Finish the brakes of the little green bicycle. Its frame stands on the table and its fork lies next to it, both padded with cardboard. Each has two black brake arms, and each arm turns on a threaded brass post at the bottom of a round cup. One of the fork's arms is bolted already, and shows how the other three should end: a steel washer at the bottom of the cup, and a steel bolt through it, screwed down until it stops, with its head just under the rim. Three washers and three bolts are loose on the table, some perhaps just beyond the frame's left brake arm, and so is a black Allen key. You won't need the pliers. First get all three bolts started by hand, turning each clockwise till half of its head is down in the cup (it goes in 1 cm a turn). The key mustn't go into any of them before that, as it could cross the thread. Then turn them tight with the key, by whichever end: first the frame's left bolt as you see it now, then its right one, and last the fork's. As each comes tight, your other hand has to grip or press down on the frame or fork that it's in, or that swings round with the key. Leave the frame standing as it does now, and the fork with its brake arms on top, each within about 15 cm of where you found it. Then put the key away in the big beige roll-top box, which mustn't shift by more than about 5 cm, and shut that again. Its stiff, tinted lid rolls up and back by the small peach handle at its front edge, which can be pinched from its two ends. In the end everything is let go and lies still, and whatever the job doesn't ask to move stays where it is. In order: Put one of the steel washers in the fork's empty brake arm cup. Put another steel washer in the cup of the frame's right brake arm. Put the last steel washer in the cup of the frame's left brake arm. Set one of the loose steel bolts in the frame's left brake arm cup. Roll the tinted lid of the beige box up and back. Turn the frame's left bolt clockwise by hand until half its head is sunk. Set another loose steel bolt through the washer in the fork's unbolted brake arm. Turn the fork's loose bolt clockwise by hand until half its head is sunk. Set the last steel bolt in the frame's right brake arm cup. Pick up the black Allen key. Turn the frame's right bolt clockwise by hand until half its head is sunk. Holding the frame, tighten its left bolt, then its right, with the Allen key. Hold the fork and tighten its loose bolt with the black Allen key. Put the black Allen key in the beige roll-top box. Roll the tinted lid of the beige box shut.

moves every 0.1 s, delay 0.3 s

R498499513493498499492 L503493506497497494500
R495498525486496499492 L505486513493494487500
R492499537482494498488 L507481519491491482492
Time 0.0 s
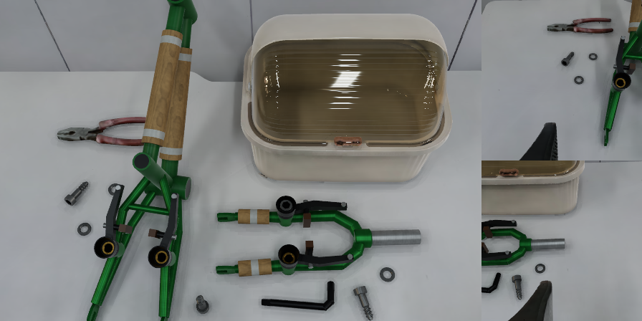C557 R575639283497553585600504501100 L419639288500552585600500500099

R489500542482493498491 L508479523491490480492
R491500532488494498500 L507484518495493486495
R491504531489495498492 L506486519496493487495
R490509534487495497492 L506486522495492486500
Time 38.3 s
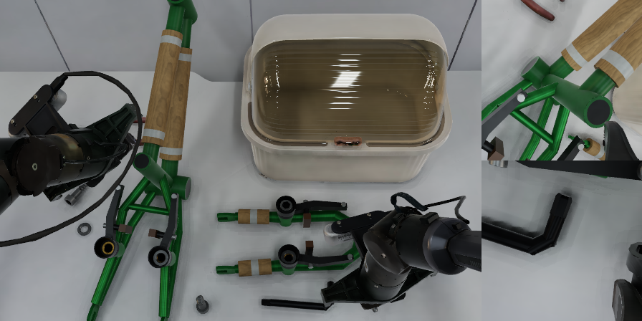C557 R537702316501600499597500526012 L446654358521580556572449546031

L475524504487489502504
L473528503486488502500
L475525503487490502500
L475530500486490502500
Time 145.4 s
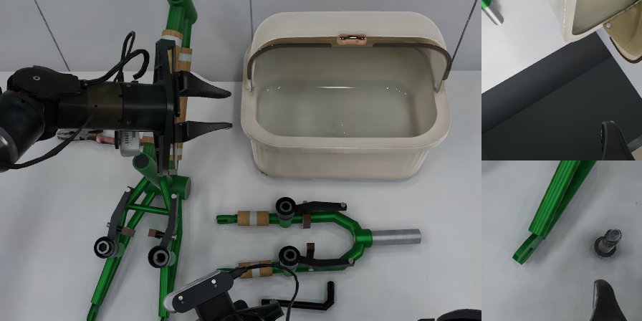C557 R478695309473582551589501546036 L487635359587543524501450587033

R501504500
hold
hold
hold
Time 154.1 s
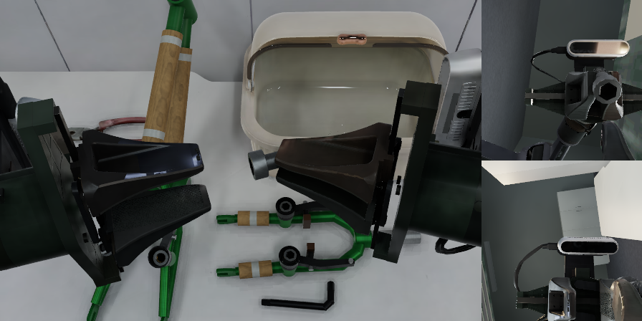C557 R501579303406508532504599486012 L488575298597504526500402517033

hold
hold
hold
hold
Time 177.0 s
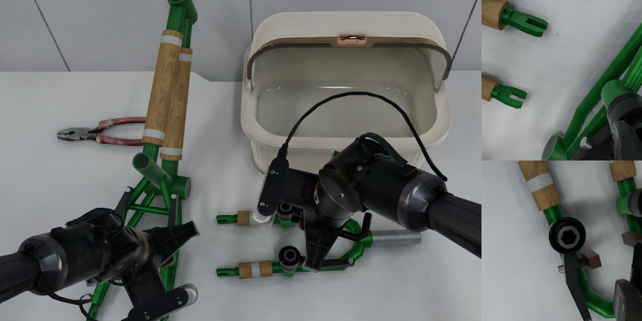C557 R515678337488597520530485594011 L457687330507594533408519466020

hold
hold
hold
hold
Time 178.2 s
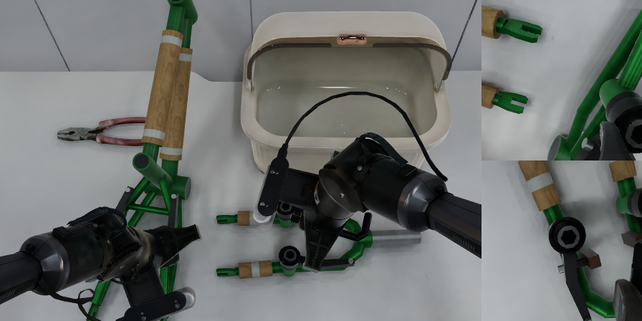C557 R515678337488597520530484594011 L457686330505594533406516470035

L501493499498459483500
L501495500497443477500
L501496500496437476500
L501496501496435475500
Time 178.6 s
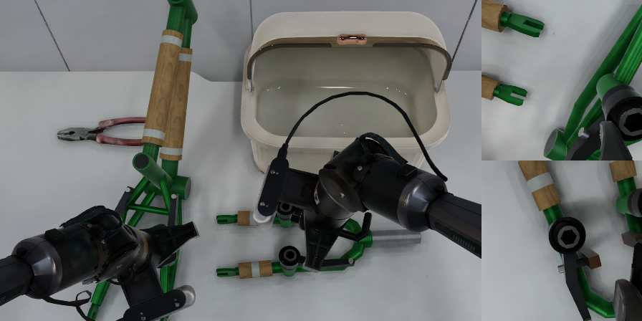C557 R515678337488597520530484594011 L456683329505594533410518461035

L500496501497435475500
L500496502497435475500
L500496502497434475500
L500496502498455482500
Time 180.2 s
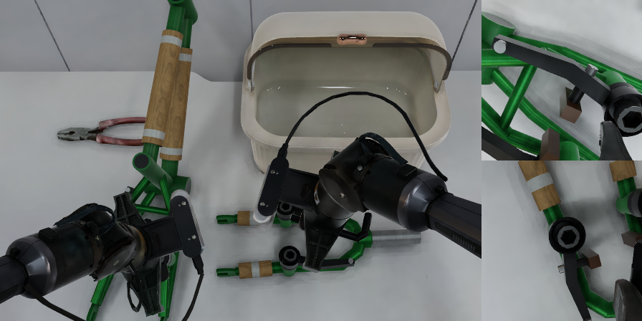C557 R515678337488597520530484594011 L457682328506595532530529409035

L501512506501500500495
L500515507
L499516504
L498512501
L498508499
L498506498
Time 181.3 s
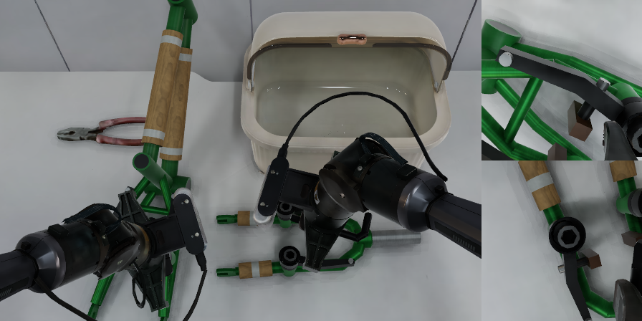C557 R515678337488597520530485594011 L458685331507594534531530410029

L499503499499500501495
L498503499499500500495
L498503500499500500495
L498503500500500501495
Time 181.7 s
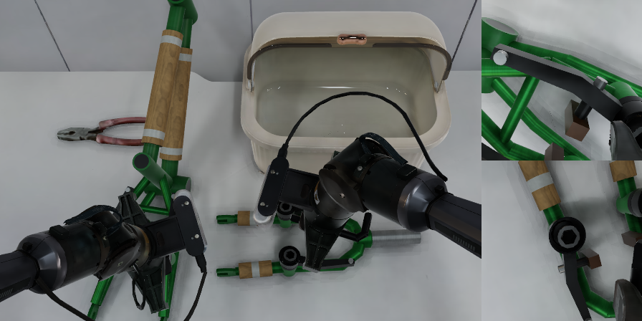C557 R515678337488597520530485594011 L458686330507594534531530410022

L498502501500500501495
L498502501500500501495
L498502501500500501495
L498503500499500501495
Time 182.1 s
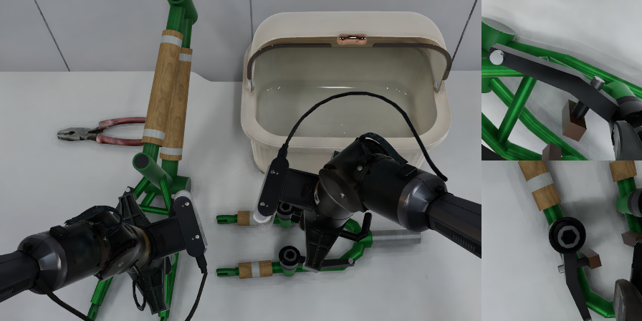C557 R515678337488597520530485594011 L458686330507594533531530410019

L498503499499500500495
L498503499499500501495
L498504498499500501495
L498504497498500501495
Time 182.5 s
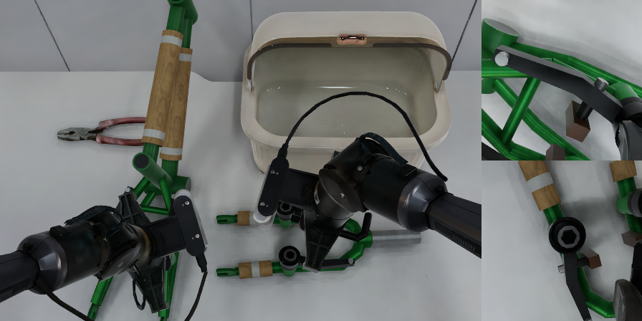C557 R515678337488597520530485594011 L458685331507594534531531410011

L498504496498499501495
L498505495497499501500
L498505495497499501500
L498505495
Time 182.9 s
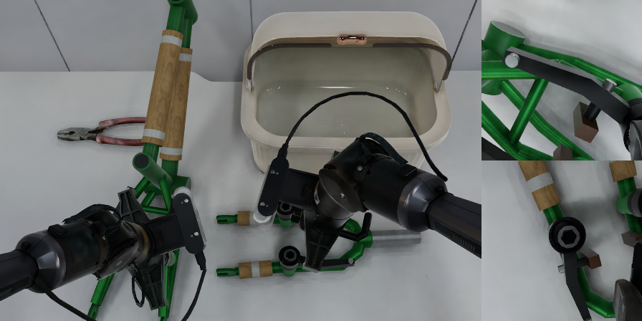C557 R515678337488597520530485594011 L457685332508593536531532410000

L498505495
L498505495497500501508
L498504496
L498504496
L499504496
L499504496
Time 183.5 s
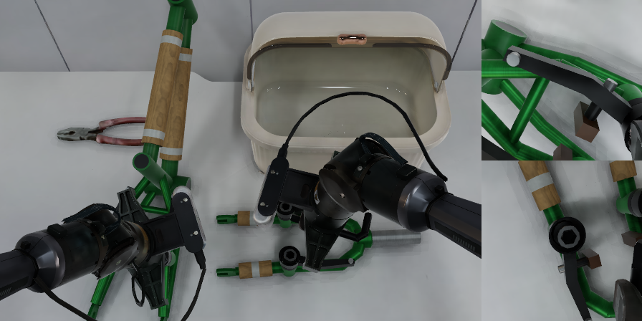C557 R515678337488597520530485594011 L458685332508593535531532410000

L499504496
L499504496500518508500
L499504496501537515500
L499504496502552521500
L498504496503558524500
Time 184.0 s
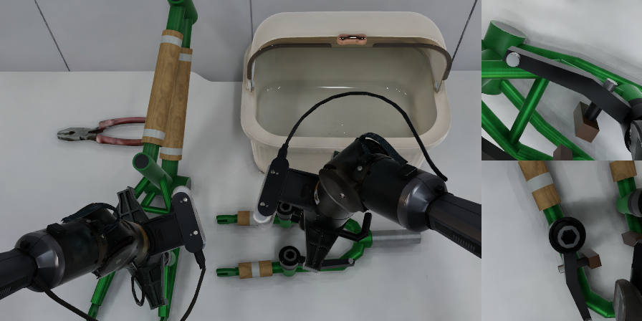C557 R515678337488597520530485594011 L458685332508593535530532410000

L498504497503558524500
L498503497503559524500
L497503498504559524500
L497502499504559524500
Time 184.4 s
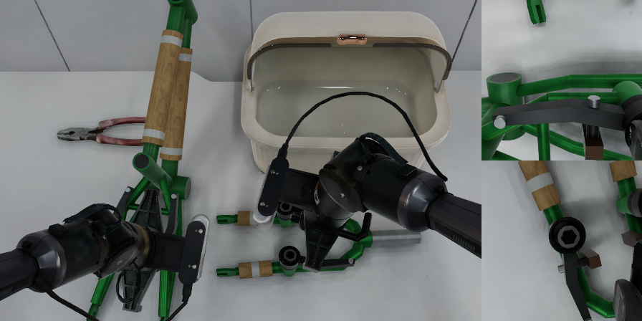C557 R515678337488597520530485594011 L458685331508593535474536410000

L497502499503540517500
L497502499501522510500
L497502499500508504536
L497502499499504503536
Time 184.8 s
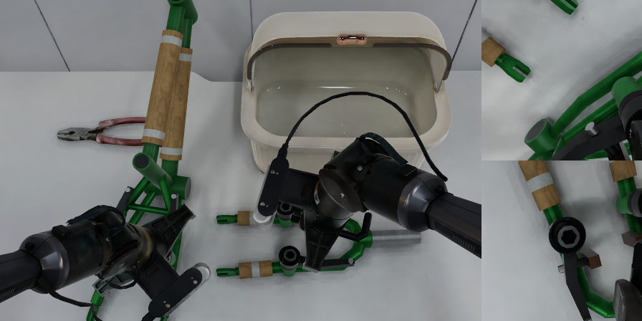C557 R515678337488597520530485594011 L458686331508594535420527447000

L496502499499502502522
L495502499
L495502499
L496502499
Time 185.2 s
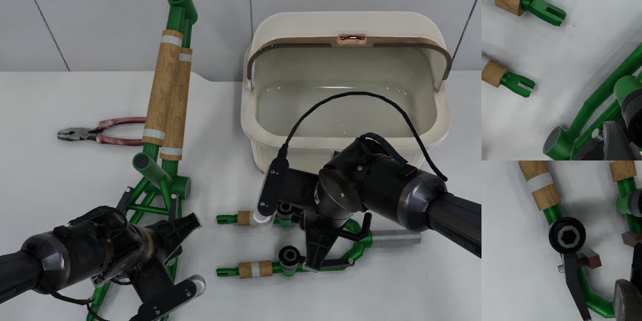C557 R515678337488597520530485594011 L459686331508593535413524458033

L496502499
L496502499
L496502499
L496494496
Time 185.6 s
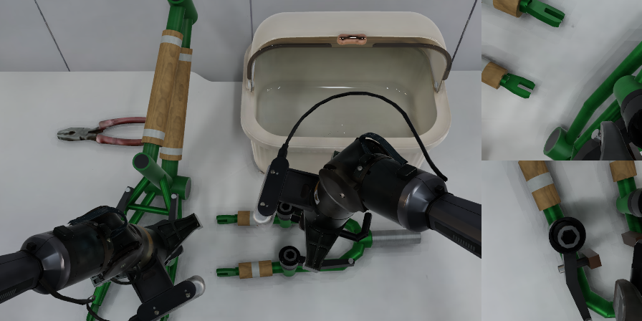C557 R515678337488597520530485594011 L459686331508593535412523458035

L496486493
L497487494
L501486499
L504489503503501498500
L505490503503501498500
L505490504503501498500
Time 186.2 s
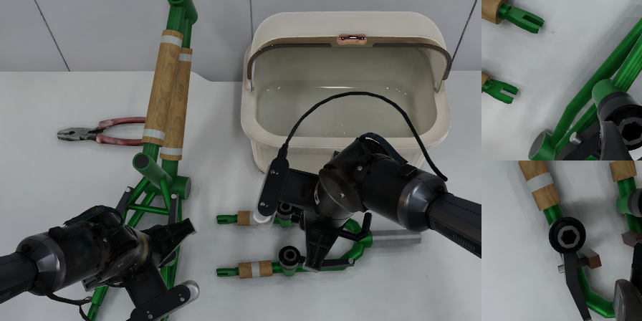C557 R515678337488597520530485594011 L456685328504595531412518457035

L505490504504501498500
L504491504503501498500
L503494503
L502497502
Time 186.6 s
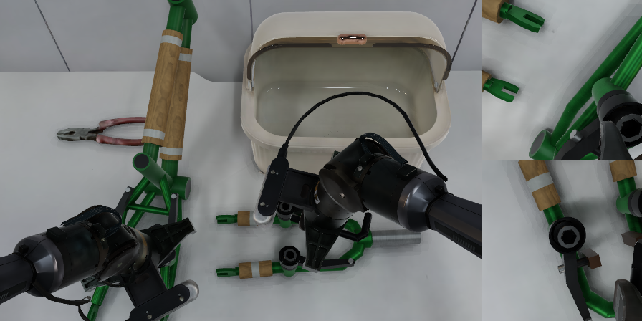C557 R515678337488597520530485594011 L456684328505595531412519457035

L502498502
L502498501
L502499501
L502499501
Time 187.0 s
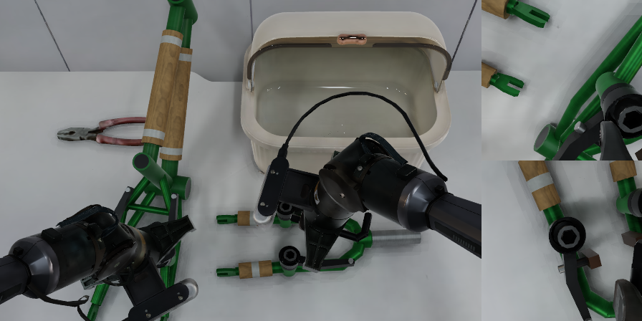C557 R515678337488597520530485594011 L456683329506594533412520458035

L501499501
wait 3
R492497496498503504490 L509489494505502499500
R484494493495505509490 L516479486510504499500
R478492491493506511491 L519474481512504499500
R474488490492507513491 L517474478513504498500
R472485489492508514491 L515474477513504498500
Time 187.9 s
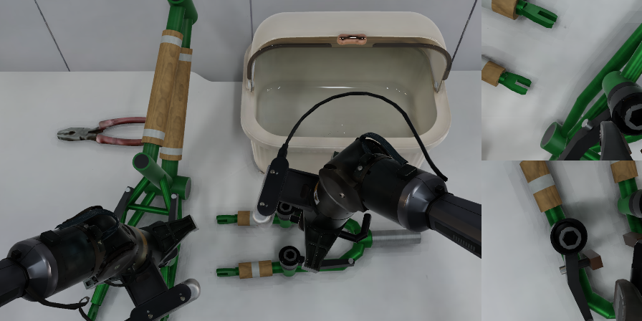C557 R514678337486597519532486594010 L459680328508593536411523460035

R476487489492507513491 L510478480511503498500
R474485489491507514491 L510477481512503496500
R470481488490507515491 L511475481513504494500
R475483491492506512491 L508481485510503494500
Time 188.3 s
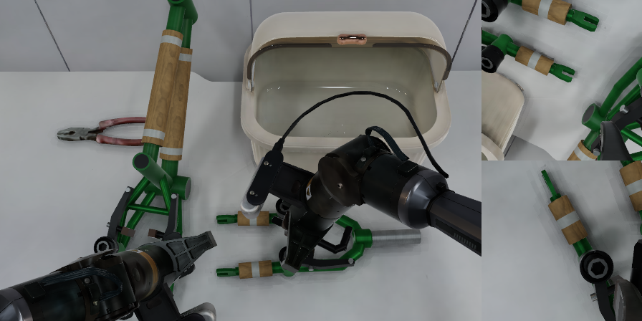C557 R507675334473596513541499591010 L467670322516585550410533471035

R473479490491506514491 L509479485510503492496
R469476488490506516491 L510475482512504490500
R464470487488507519491 L512471479512505487500
R462466486487507520491 L513470479512505485500
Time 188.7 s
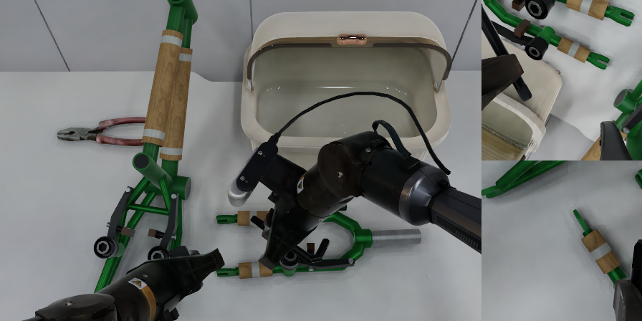C557 R498671331459591507548515586010 L473660315527575560413546482034

R464464487488506519491 L506481488508502490500
R469466488490505517491 L500493496504500495500
R474471489491504514491 L496501500
R482480492494502509491 L495504501
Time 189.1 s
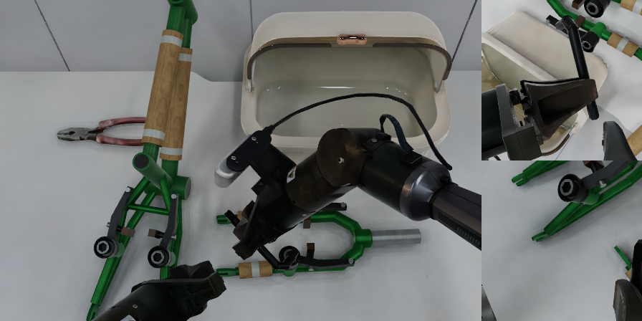C557 R487662328441581501551536578010 L479649308544561566422562495032

R485483493495501508491 L496504501
R486484493495500507491 L496504501
R487483493495500507491 L496504501
R488484493496500506491 L497502501
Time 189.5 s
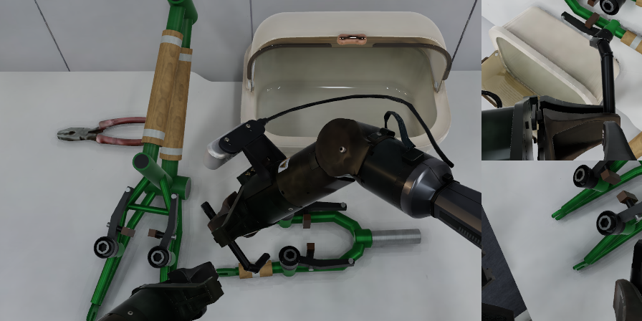C557 R482656327432573499550547573010 L479649308545560566423563495032

R489487493496500505491
R490488494497500505491
R490487494497500505491
R490487494497500505491
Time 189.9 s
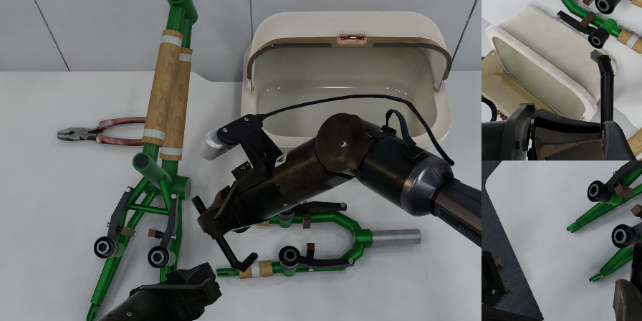C557 R479652327427569499548552570010 L478649308544560567422563495032

R491488494497499505491
R493490494498499503491
R494492495499498502491
R495494495
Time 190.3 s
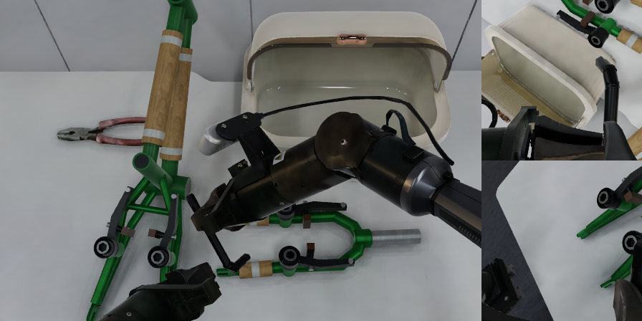C557 R477650326425566498547556568010 L478649308544560567422563495032

R496495494
R496496494
R496496494
R497496495
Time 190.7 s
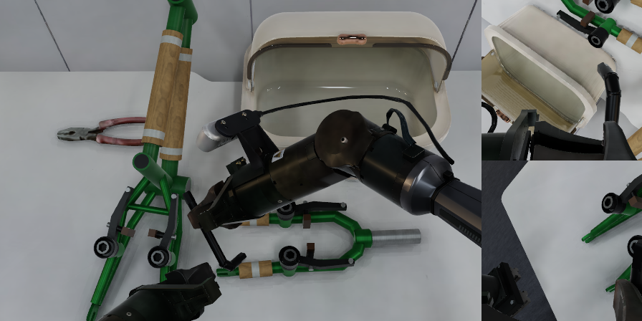C557 R476649327424564498547557567010 L478649308544560567422563495032

R498497498
R499498499
hold
hold
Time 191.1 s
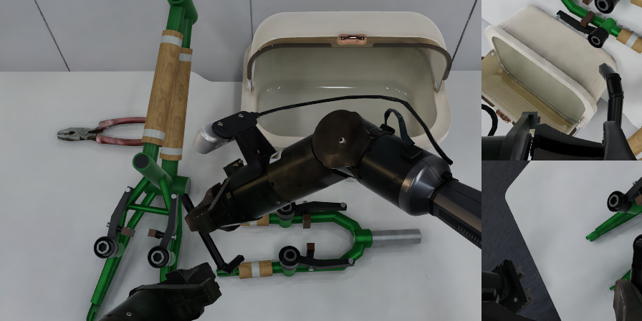C557 R476648325423564497545558568010 L478649308544560567422562495032

hold
L507505504
L513509508
L516512509
L517510508500500499500
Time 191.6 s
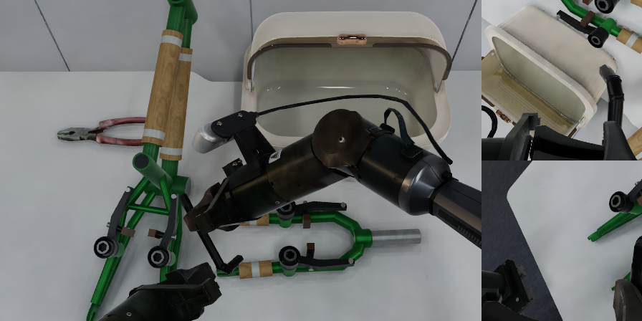C557 R475648325423564496545558568010 L478649308544560567422562495032

L515507507
L513505507
L512504507
L511504507
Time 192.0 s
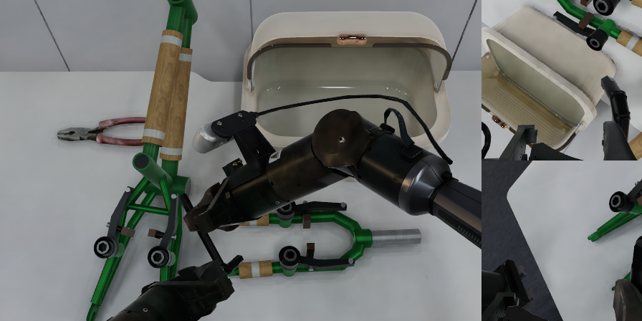C557 R475648325423564496545558568010 L481653311542560568421561495032

L510504507
L509504507
L508503506
L507502504
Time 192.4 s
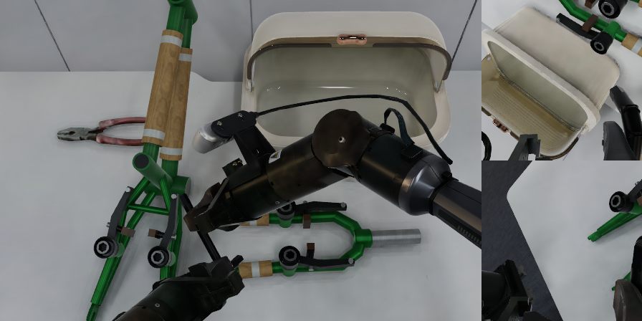C557 R475648325423564496545558568010 L483655313543560568421561495032

L506500502
L506500501
L505500501
L505500501
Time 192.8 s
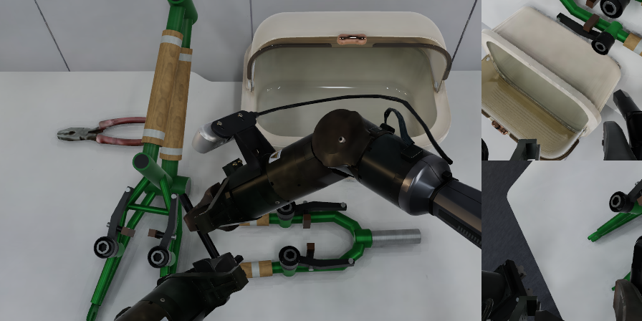C557 R475647325423564496545558568010 L484656314543560568421562496032

L504500501
L503500500500500500468
L501500500500500500468
L500500500500500500484
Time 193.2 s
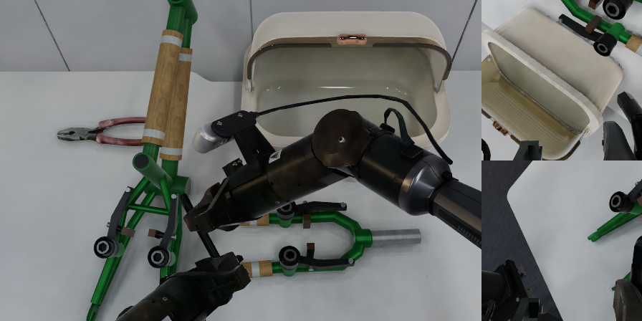C557 R475647325423564496545558568010 L485656314543560567422562495032

L500500500500500500490
L500500500500500500490
L500500500500500500490
hold
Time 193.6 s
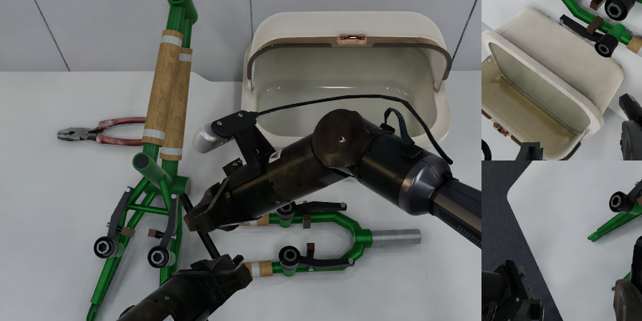C557 R475647325423564496545558568010 L485656314543560567422562495010

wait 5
R500500500500500500525
R500500500500500500525
R500500500500500500518
hold
R512492502
R524483504
R534478505
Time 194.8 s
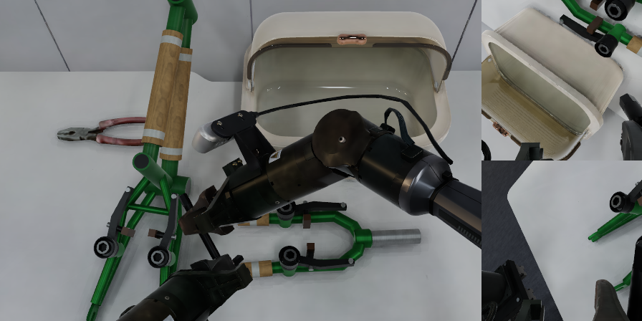C557 R475647325423564496545558568034 L485656314543560567422562495010

R528486506
R520503512499506493500
R514517518497511488500
R511526527497516485507 L493502497
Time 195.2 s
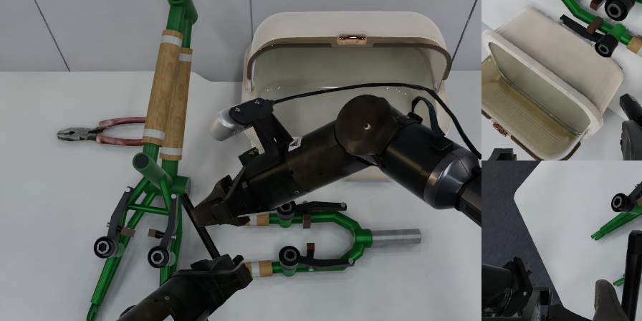C557 R481641325422562496544559568034 L485656314543560567422562495010

R507532534498519484507 L486505494
R504536538499521485508 L487505494490486484491
R503536540500522486505 L491502496480472467491
R501533542502523488507 L496500498473462454491
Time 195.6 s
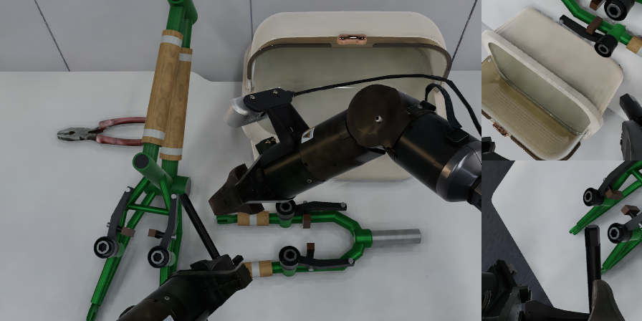C557 R486643330429570502557556560039 L485656314543560567422562495010

R500530544504523490505 L497499499470459450490
R497527546506523492507 L497500499469458449491
R495524547508523494505 L496500499469457450490
R491520548510523497508 L496500499469457450491
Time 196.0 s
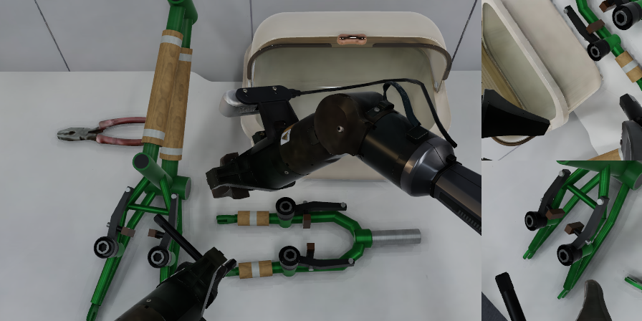C557 R487653341443580517577547543048 L483657313543560567452579461010

R487516547511522500506 L496500499469457450490
R490511533509515500500 L496500499478471465490
R486508531510513503506 L489503505486478479491
R480506533512514505506 L482506510490482490490
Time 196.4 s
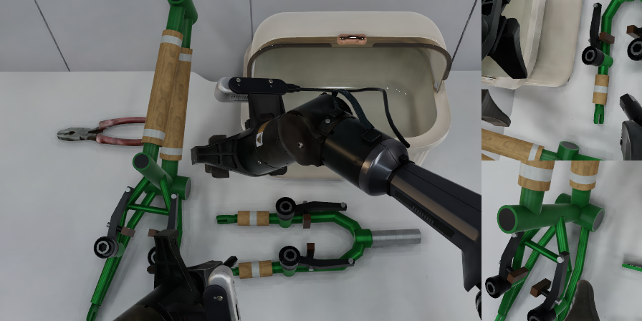C557 R485660355454581536589539524057 L483657313543560567523565428010

R482505528510511505500 L483505509493487495491
R476504525510509508507 L482506509492486495491
R470503524511507510507 L481506510492484495490
R472502520510506510500 L485504509494486495491
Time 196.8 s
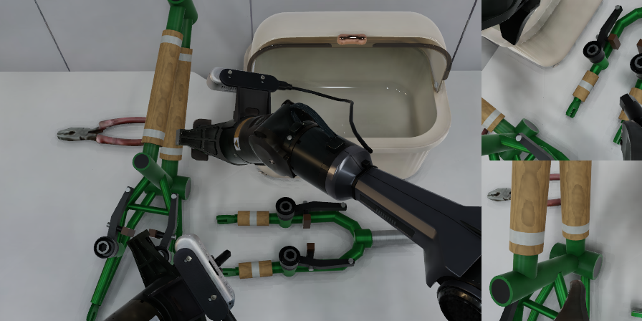C557 R480663365460576551591541512064 L480658315540561568555543428010

R471502514509504510507 L486504508494487496491
R472502510508501509507 L487504508495488496491
R473502508507500509500 L487503507495489497491
R476502506506500508500 L488503506496490497491
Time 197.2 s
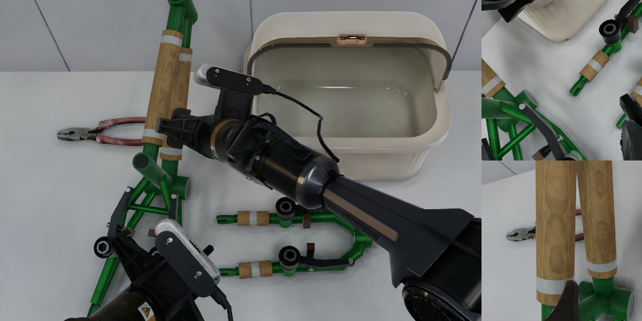C557 R472663371458566562587549506073 L475660318533565568566535434010

R480503505505499506500 L490502505497491498490
R485502504504499504500 L492501504498494499491
R491502503503498501500 L492502505497493498491
R495503502 L491502505497492498490
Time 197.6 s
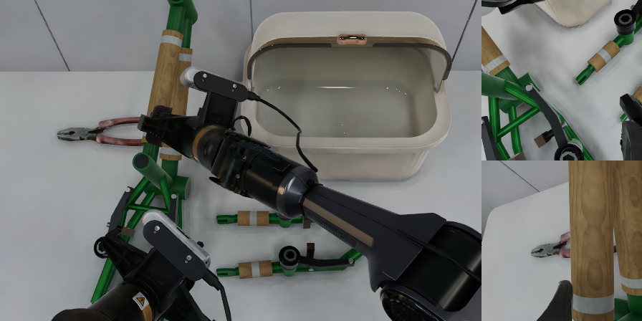C557 R464663374453557568581558507078 L472661319528568568574529440010

R497503501 L490503505496491497490
R497504501 L490503504496491497490
R497505501 L489503505496491497491
R497505501 L491502504497492498491
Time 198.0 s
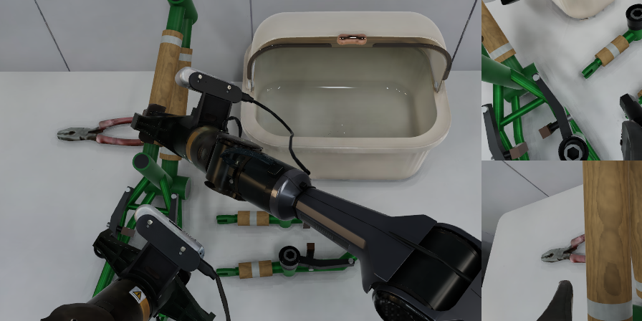C557 R462663374452555569580560508078 L470662321525569568579526444010

R498504500 L494501503498495499490
R499501500 L497500501499497499491
L497500501
L498500501
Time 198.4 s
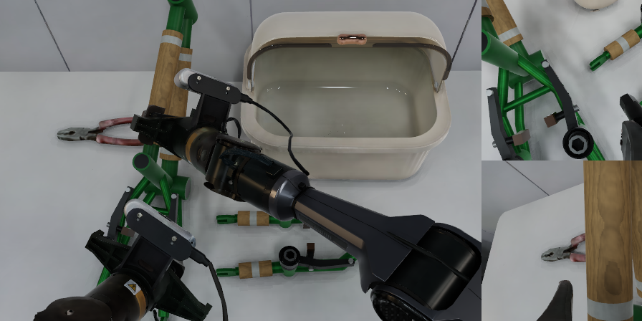C557 R462664375452555568580559509078 L468663322522571567583522449010

L498500501
hold
hold
hold
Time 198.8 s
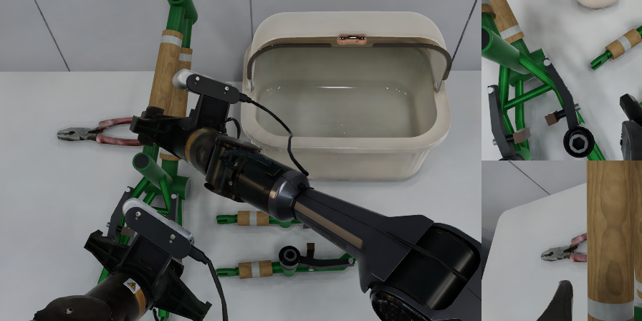C557 R461664375452555568580559510078 L467663322522571567584522450010

L492502503497492498491
L485505506494486495490
L481508507492482493490
L480509506491481492490
L481509504491480492490
L481508504491480492491
L482508503491480492491
